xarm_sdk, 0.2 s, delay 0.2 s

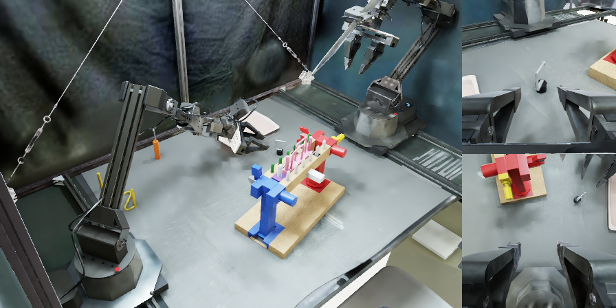R -1 -288 303, -1 43 -90, 100 0 -1, 36. L 152 -109 51, -45 -82 -36, -87 49 -3, 44. Camera -573 586 755, 63 -49 -60, -62 -79 0
right.set_servo_cartesian([-1.0, -287.6, 303.2, -179.5, -25.7, 89.6])
right.set_gripper_position(490)
left.set_servo_cartesian([151.6, -109.2, 51.0, -174.9, -69.1, -124.2])
left.set_gripper_position(596)

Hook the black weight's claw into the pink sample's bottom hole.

right.set_servo_cartesian([-1.0, -287.6, 302.9, -179.5, -25.6, 89.6])
right.set_gripper_position(492)
left.set_servo_cartesian([150.5, -112.8, 35.8, -177.2, -69.1, -122.7])
left.set_gripper_position(602)
